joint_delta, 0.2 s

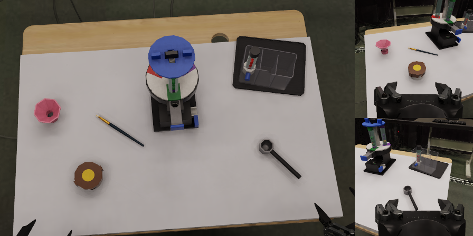R joints -118 68 63 136 24 -26 -27, 305 -294 168, 78 27 -57, 33 -94 0, 81. L joints 114 -75 -67 -136 -14 34 39, 286 299 149, 72 -26 -64, -33 -94 1, 80. Camera 175 44 1147, 32 -2 -95, -7 -100 0

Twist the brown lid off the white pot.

R509481450492489520515499 L480539538507519543490499
